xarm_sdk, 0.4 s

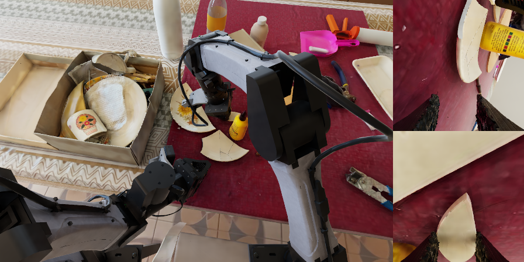R 398 -94 14, -5 -35 -94, 99 -16 1, 32. L 216 -24 37, 54 -69 -48, 39 -30 87, 34. Camera 59 -4 561, 45 0 -89, 0 -100 0
right.set_servo_cartesian([397.6, -93.6, 14.2, 179.6, 20.8, 80.8])
right.set_gripper_position(289)
left.set_servo_cartesian([215.6, -23.7, 36.8, 118.7, 6.3, 41.4])
left.set_gripper_position(305)

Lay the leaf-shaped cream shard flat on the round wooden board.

right.set_servo_cartesian([404.5, -84.4, 52.8, 180.2, 21.3, 81.0])
right.set_gripper_position(0)
left.set_servo_cartesian([215.6, -23.7, 36.8, 118.7, 6.4, 41.4])
